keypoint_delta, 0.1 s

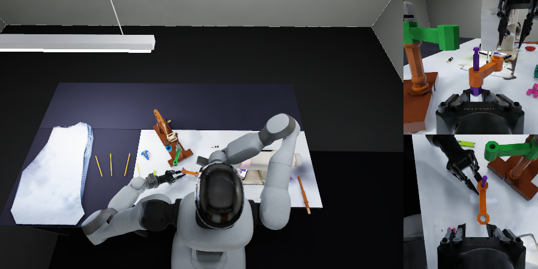R -23 1305 465, -34 94 9, 24 -1 97, 41. L -121 1388 510, 88 30 38, 40 0 -92, 22. Camera 1427, 0 87 50, 100 0 0

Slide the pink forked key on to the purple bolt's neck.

R530528472480490516478490497 L472502514491502521508502481
